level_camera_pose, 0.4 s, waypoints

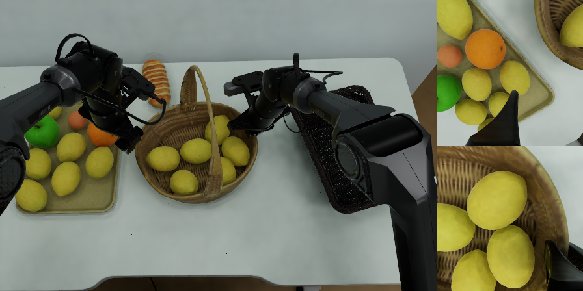R 96 780 454, -13 99 9, 92 9 39, 8. L -192 686 387, -6 100 3, 76 6 -65, 77. Camera 849, 2 88 47, 100 -2 0
R524695363487599509592509539008 L452672347494600503576506435077

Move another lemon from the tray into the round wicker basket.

R525696362488599508592508538001 L438684347489599503595512472079
